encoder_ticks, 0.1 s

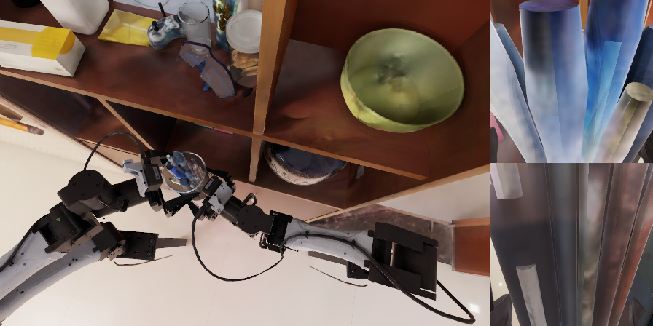R joints 78 117 68 48 18 0, 167 156 190, 50 87 -3, 87 -50 2, 82. L joints -42 35 29 -5 20 3, 172 168 248, 45 -87 -19, -89 -46 1, 97. Camera 43 25 781, 30 2 -95, 8 -100 0
2940,3375,2816,2589,2257,2045,82,1574,2451,2384,1986,2280,2085,97

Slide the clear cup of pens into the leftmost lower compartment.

2940,3374,2817,2585,2257,2045,65,1573,2451,2383,1987,2281,2086,70
